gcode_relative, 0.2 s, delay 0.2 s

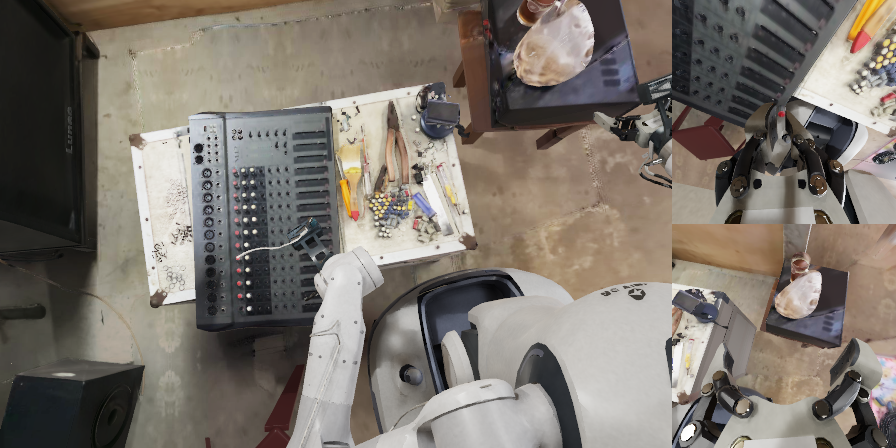R 457 -247 237, 82 11 -57, 14 -99 2, 126. L 265 371 99, 15 7 -99, 39 -92 -1, 8. Camera 210 382 1275, 12 -3 -99, -21 -98 0

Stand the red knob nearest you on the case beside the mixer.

T2 G91 G1 X5.8 Y-25.9 Z0.0 A0.0 B0.2 C-3.8 S0.0
